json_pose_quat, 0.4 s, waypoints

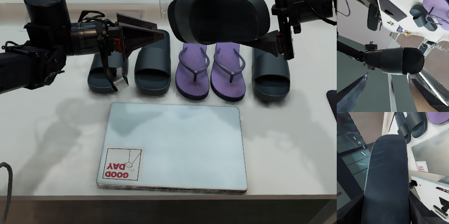R 344 -102 334, 22 88 -42, -42 -30 -86, 71. L 376 34 281, 17 -99 -2, 87 16 -46, 87. Camera -119 12 674, 62 -1 -79, 0 -100 1
{"right": {"position": [0.344, -0.102, 0.334], "rotation": [0.539, -0.806, 0.243, 0.026], "gripper": 0.071}, "left": {"position": [0.376, 0.034, 0.281], "rotation": [0.413, 0.316, 0.640, -0.566], "gripper": 0.087}}

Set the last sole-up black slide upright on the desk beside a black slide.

{"right": {"position": [0.343, -0.102, 0.336], "rotation": [0.541, -0.805, 0.242, 0.025], "gripper": 0.031}, "left": {"position": [0.396, -0.017, 0.282], "rotation": [0.411, 0.315, 0.641, -0.567], "gripper": 0.088}}
